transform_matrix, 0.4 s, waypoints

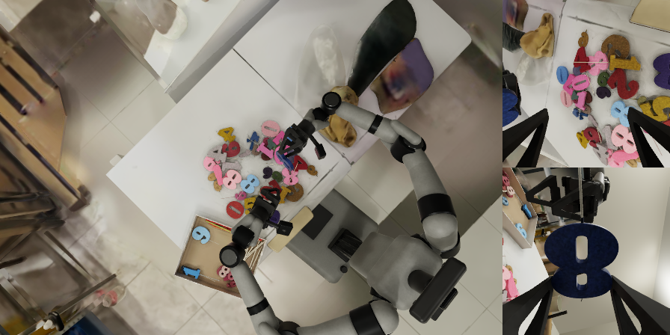R 506 -59 258, 9 99 8, 17 -9 98, 62. L 433 80 216, -8 -62 -78, -24 77 -59, 86. Camera 517 95 1366, 3 -5 -100, -78 -63 0
right matrix: -0.980 0.173 0.093 0.506 0.078 -0.092 0.993 -0.059 0.180 0.981 0.077 0.258; gripper: 0.062
left matrix: -0.969 -0.237 -0.076 0.433 -0.139 0.769 -0.624 0.080 0.206 -0.594 -0.778 0.216; gripper: 0.086

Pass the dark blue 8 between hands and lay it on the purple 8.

right matrix: -0.962 0.233 0.142 0.510 0.072 -0.286 0.955 -0.040 0.264 0.929 0.258 0.264; gripper: 0.022
left matrix: -0.963 -0.247 -0.109 0.456 -0.079 0.645 -0.760 0.063 0.258 -0.723 -0.641 0.253; gripper: 0.087
